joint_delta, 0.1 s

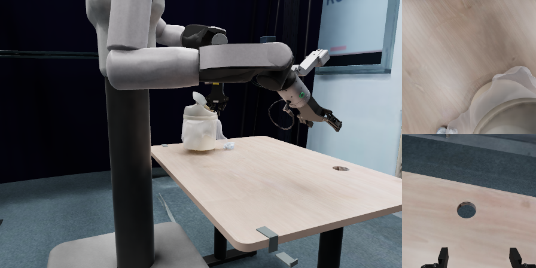R joints -11 8 23 -97 -11 29 41, 458 -328 161, 78 20 -59, 24 -97 -1, 70. L joints -60 35 90 -100 18 33 -77, 336 87 153, -3 1 -100, -83 55 3, 9. Camera -142 -906 290, 38 91 -20, 92 -38 0

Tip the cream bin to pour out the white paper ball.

L494485512525492494496491
